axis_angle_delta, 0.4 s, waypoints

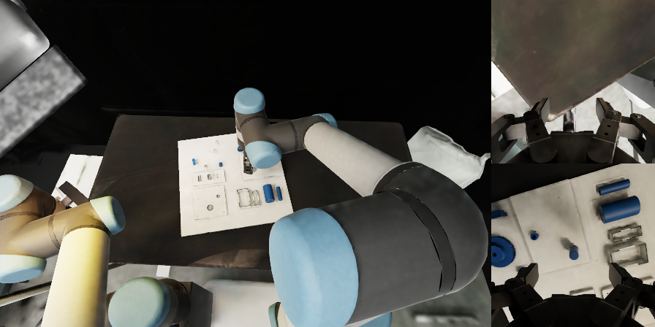R 439 5 111, 0 -1 -100, -100 10 0, 85. L 179 469 142, 0 0 -100, -58 -81 0, 58. Camera -16 2 894, 49 2 -87, 2 -100 -2

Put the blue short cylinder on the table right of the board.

right position: -0.1 -0.1 -5.8; rotation: 0.97 0.18 0.16 0.2; gripper: 3.6
left position: 0.0 0.0 0.0; gripper: 5.8
